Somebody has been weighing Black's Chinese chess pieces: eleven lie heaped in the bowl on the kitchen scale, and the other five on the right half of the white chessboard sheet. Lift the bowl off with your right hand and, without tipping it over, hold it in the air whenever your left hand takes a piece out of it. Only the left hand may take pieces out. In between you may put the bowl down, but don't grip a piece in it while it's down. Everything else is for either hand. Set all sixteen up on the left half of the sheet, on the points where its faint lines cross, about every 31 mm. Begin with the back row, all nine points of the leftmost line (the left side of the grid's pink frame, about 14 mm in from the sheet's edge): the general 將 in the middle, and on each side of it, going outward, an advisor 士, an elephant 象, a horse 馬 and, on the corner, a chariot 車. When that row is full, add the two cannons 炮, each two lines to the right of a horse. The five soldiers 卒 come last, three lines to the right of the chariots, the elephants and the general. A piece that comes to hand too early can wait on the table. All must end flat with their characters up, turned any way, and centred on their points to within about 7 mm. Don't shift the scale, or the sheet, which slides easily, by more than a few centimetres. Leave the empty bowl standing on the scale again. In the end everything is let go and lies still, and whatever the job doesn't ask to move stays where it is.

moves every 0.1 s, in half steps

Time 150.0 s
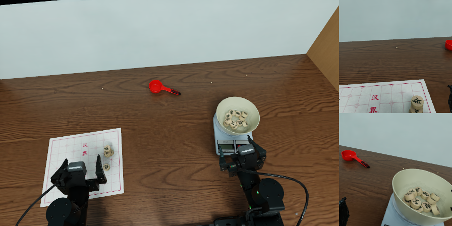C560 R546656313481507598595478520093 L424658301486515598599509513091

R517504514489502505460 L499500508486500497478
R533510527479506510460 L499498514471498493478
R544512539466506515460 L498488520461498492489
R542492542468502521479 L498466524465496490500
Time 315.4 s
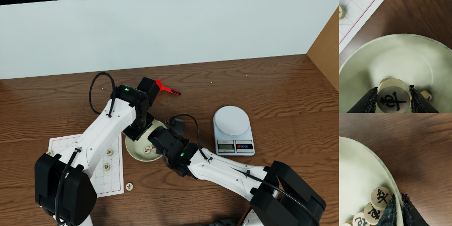C560 R492679327485574565597523495007 L464666327487598512563499577025

L429444465508512497500
L418480452502514500500
L440500460496512502500
L442506460496514502500
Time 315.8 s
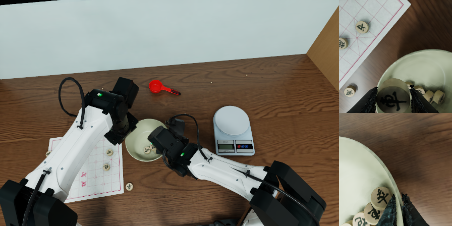C560 R492679327485574565597523495007 L453661322488598515566497575025

L438510454496514500500
L423510444498516500500
L444504458500514500500
L446508458498516502500
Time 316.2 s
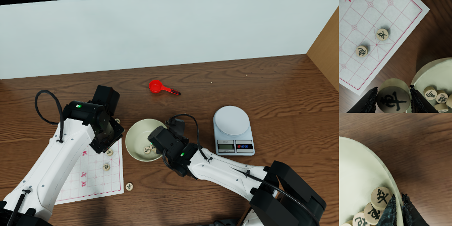C560 R492679327485574565597523495007 L443662315489598515569497572025

L440518456496516502500
L425524446496516502500
L446516458498514500500
L450520457498516500500
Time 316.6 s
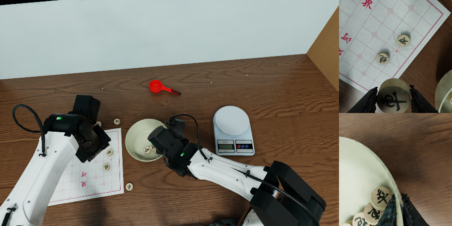C560 R492679327485574565597523495007 L432664310489598515572497569025

L444526454498518500500
L431532445496518502500
L452524457498516502500
L454526457498518500500
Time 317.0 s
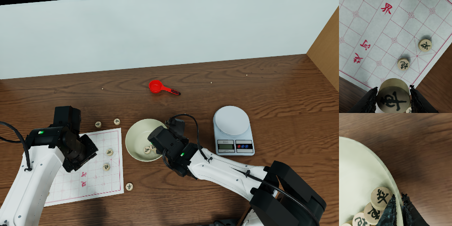C560 R492679327485574565597523495007 L423667303489598515575498566025

L448530455498518500500
L435536445496518500500
L456528459496518500500
L458528458496520500500
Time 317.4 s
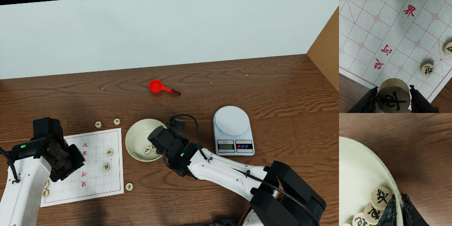C560 R492679327485574565597523495008 L413671297490598515578499563025

L452530457498520500500
L439536448498520500500
L460528460498518500500
L462530458498520498500
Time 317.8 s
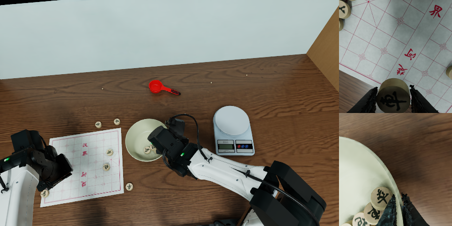C560 R492679327485574565597523495008 L403675291490598514580500560025

L454532457500520498500
L443536448498520498500
L466530460498520498500
L466534462496522498500
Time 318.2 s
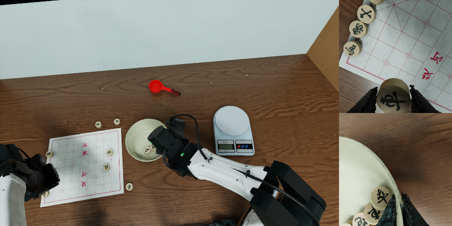C560 R492679327485574565597523495008 L393678285489598516583500556025

L460540458496522496500
L447546448496520496500
L468538461496520496500
L473538465497520494500
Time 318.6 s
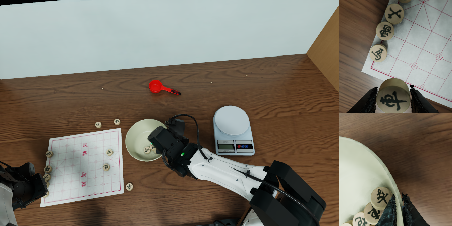C560 R492679327485574565597523495008 L383682279489598515585501552025

L475540467499518494500
L471542467499516494500
L481538472498516496500
L494530481500514496500
